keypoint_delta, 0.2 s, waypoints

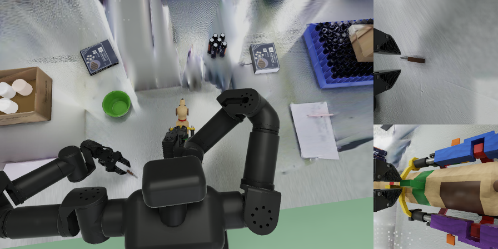R -37 1040 301, 15 81 57, -99 16 3, 12. L -300 1140 131, 33 92 -21, 46 4 89, 27. Camera 1224, -1 96 30, 100 1 0

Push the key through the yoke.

R499500500488501502512497501 L486509504509495487508496497
